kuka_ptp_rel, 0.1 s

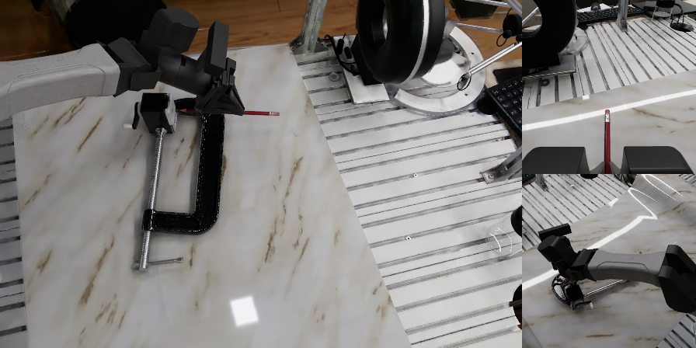R joints 26 145 121 -10 38 22, 617 199 77, 85 -26 -45, -29 -96 1, 5. Camera 482 -291 819, 17 42 -89, 96 -25 7

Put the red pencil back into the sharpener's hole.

PTP_REL {A1 0.01, A2 -0.19, A3 -0.31, A4 0.04, A5 0.01, A6 0.02}
GRIP(0.0)
